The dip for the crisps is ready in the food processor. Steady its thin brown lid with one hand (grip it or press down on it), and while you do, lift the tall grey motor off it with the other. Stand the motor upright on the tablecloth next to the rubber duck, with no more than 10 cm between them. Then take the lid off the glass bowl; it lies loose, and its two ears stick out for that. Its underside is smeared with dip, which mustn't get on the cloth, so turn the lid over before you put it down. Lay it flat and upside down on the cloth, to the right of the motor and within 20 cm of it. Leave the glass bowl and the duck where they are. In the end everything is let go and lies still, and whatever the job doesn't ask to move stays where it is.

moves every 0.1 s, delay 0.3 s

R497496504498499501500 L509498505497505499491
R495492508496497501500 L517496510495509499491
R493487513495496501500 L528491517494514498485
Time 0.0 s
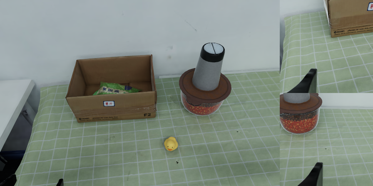C547 R588609291506536593600494496100 L437613291504540592599510491100

R492482518495495500500 L535484523495516497490
R493485515497496500500 L528485520498512497495
R492485517497496500500 L529486521498510497490
R492486519497496500500 L532489522498511497490
R490485522496495500500 L537489525497512497495
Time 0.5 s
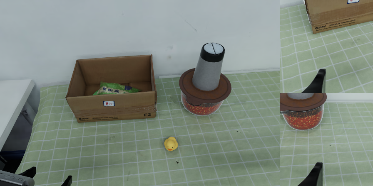C547 R586607294503544590600496499100 L446613295518549585596508475082

R489484525496495500500 L540489527498511497490
R488484528496495500500 L540490527498510497491
R488485529496496500500 L540491527499509497495
R488486530496496500500 L540492526499508496490
R488487531495496500500 L541493526500507496490
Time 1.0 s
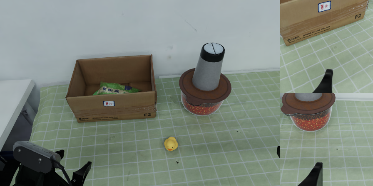C547 R583603302498551586600497505100 L459611303532554577591505459067

R489488531496496500500 L541494526500507497495
R488488531496496500500 L542495526501507497490
R487490530496496499500 L542496526501507497491
R487491530496496499500 L541497525501506497495
R487492529495497499500 L542497525501506497490
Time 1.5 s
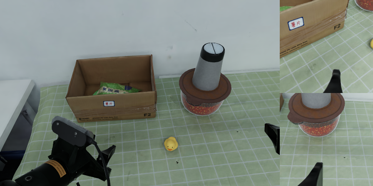C547 R579598313493558581600499509100 L475611312542556571585502448053

R488493529495497499500 L543497525502506496490
R488493529495497499500 L542497525502505496495
R488494529496497499500 L542497524503505496490
R486493529496497499500 L543497524503505496490
R486493528496497499500 L542498524503504496495
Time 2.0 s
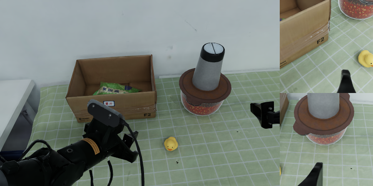C547 R574595326490563577599500513100 L491613322549557566581500441037

R486492528496497499500 L542498525503504496490
R487492528497497499500 L542498525503504496491
R487493528497497499500 L542498524504504496495
R487493528497498499500 L543498524504504495491
R486493528497498499500 L543498523504503495491
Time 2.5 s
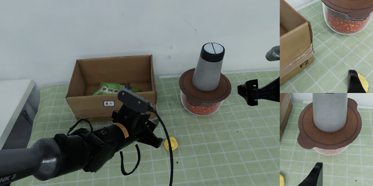C547 R570591337488567573599500516100 L506614331554554564577499436021

R486493528497498499500 L542497523504503495495
R487493528497498499500 L543497523505503496489
R487493528498498499500 L542498523505503495490
R488494526498498499500 L540498521505503495500
R491496518 L529497515504502496500
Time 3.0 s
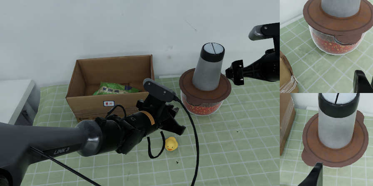C547 R565588349487570570598500518100 L523615340559550563573499432006

R492497515 L525497512504502496500
R492498514499498499500 L523496511504502496500
R492498514 L523496511504502496500
R493498512 L520496509504502497500
R493498509 L517496507503501497500
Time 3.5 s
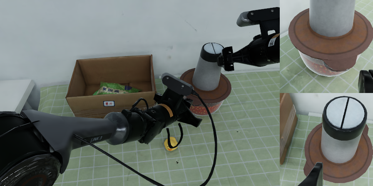C547 R561586358486572568598500519100 L535617347563546563571499430000

R494499508 L515496506503501497500
R495499507 L514496505503501497500
R495499507 L513495505503501497500
R495499506 L513495505503501498500
R495499506499498499500 L513495505503501498500
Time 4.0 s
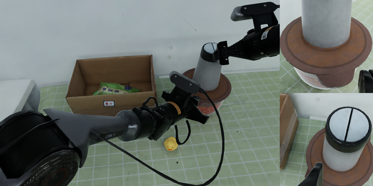C547 R560586362486572568598500520100 L540618350565543563570500429000

R496499504 L510495503502501498500
R497500502 L506496502
R498500501 L505496501
R498500501 L504497501
R498500501 L504497501
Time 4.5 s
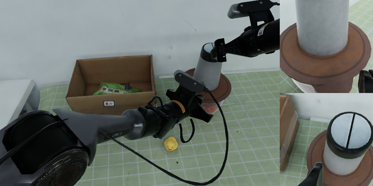C547 R559585365486573567598500521100 L543618352566541563569501428000

R498500501 L504497501
L503497500
L503497500
L502498500
L501498500
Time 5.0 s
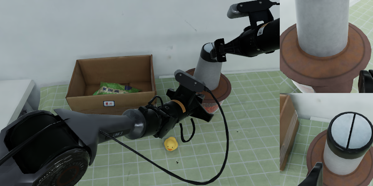C547 R559585365486573567598500521100 L544617352566541563569500428000

hold
hold
hold
R493509510 L503505511500499500500
R487519519500499500500 L505510523500498500500
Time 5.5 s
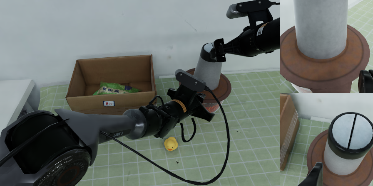C547 R558585365486573567598499522100 L544617352566540563569500428000

R485521521501498500500 L505511526
R489522524 L503517524499497501500
R493519525 L501519521499497501500
R495516524 L501520518499497501500
R496514520 L499518513499498502500
R497511517 L497514510
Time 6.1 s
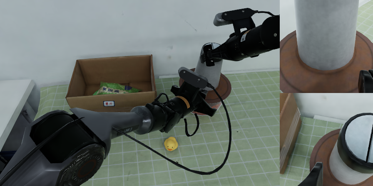C547 R554594371484574565597500524100 L548620359566538564570500428000

R498508514 L496511507
R498505512 L496509506
R499503510 L496507505
R499502509 L496507505
R499502508 L496507504
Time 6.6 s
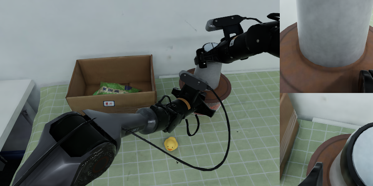C547 R552601378484574565597500524100 L549626362565539565571500429000

R499502508 L496508504
R499502508 L496510503
R500500507 L495510503
R500498505502501501460 L495510502
R501497503502501501460 L495510502
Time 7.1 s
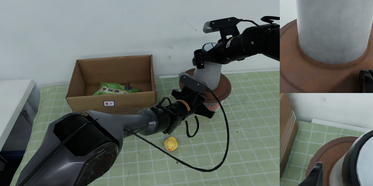C547 R551603380484574565597500524100 L549628363565538565571500429000

R501496503502501501460 L495510502
R500497502501500501460 L494510502498499502500
R500497502502500501460 L494510501498499502500
R500497502502500501460 L495510501
R500497502 L495510501
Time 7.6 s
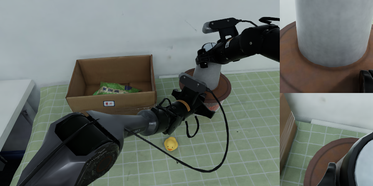C547 R552604381484574566597499524075 L550628363566537566571500429000

R500497502 L495509501
R501497502 L496509501
R501498502 L496508500
R500498501 L497508500
R500498501 L497507500
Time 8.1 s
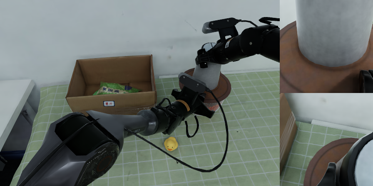C547 R551604381484574566597499524075 L549628363565537566571500429000

R500498501 L497507499
R500498501 L498507499
L498506499
L498506499
L498506499
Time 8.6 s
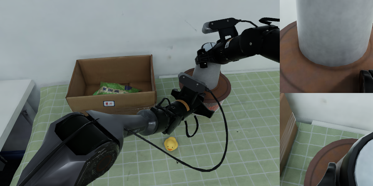C547 R551604381484573566597499525075 L549628364565537566571500430000

L498505499
L499504499
L499504499
L499504499
L499504499
R500489501 L499504499
R500480501 L499504499
R499471501 L499504499
R499463501 L499504500
R499454501 L500504499
R499447501504500500490 L501502497
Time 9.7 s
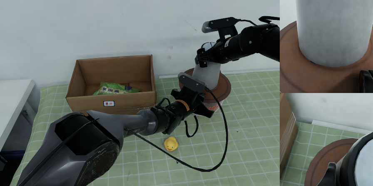C547 R551604381484574565597500524075 L549628364565537566571500430000

R497440500506499500490 L495487491
R496436498507498500490 L487472486499500500500
R492440492508497500490 L480463482499499500500
R489444487508496500490 L477455482500499498500
R488449485508495500490 L480448484502499496500
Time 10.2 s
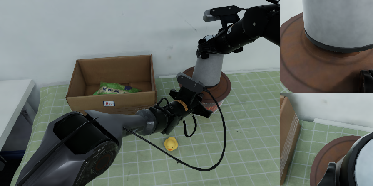C547 R551596381484578561597502523075 L547629363564539566572500430000

R486452482508495500490 L479442485504498493500
R486454480508494500490 L480435486507498491500
R484457477508494500490 L479432486508498491500
R489463483508495500490 L489439493509499490500
R489468481508495500490 L487443493509498490500
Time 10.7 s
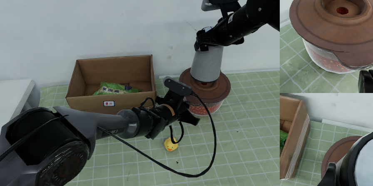C547 R546587376482578560596502527075 L533627353558551563574499432000

R487471478507494500490 L482446489508498490500
R484472474508494500490 L476445486508497491500
R487470483509495501490 L487446493510498490500
R486471482509494501490 L486449494510498490500
R486473480510494501490 L481453492510497491500
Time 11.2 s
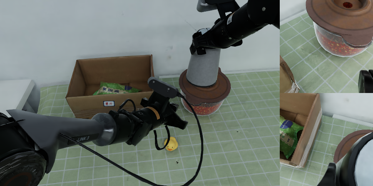C547 R541584367479579558594502533075 L522621346556553563576497435000

R484475475509493501490 L473454488510496491500
R487475482509494501490 L484454494510498491500
R486477481509493502490 L484457496511498491520
R486480478509493502490 L480459495511497491520
R483482473509492502490 L473462491511496492514
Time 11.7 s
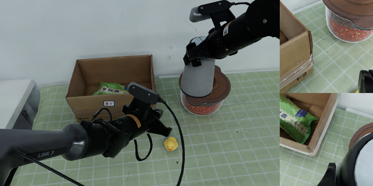C547 R535585357475579556592501540075 L509618338553554565579496439000

R485480480509493502490 L484461496511497492500
R485483479509492502490 L484463497511497492520
R485485477509492503490 L480464496512496492521
R482489472509491503490 L472466494512495493511
R485485480508492502490 L484465499512497493500
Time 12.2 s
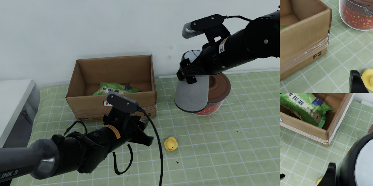C547 R530587347470579554588502547075 L497618333549555567582496444024

R485488480508492503490 L483465499512496493520
R485490479509492503490 L479466498513496494520
R483494474509490503490 L472468495513494494511
R485490482508492503490 L483467500513496494500
R486493483508492503490 L483466499514496495521
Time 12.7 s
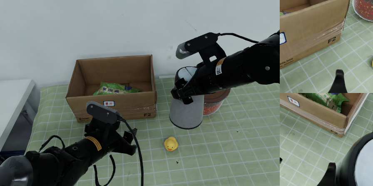C547 R525592336465579551584502554075 L485619327544556571586496450054

R485495482509491503490 L478465497514495495521
R481500478509490504490 L471467494514493495511
R484494485508492503490 L482467499513495495500
R484497487508492503490 L483467498514496495520
R483500487508492504490 L479466495515495496520
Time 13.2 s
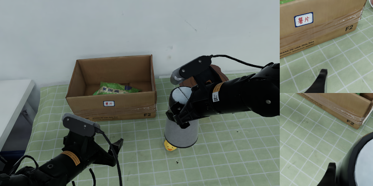C547 R520600326460578548579502562075 L472620321536555575590498457079

R480506483508491504490 L472468490515492496511
R484499489508492504490 L483468496514495496500
R483503490507492504490 L495469504513498497500
R482509491507492504490 L503470509512500496500
R479515488507492504490 L505470511512501496500
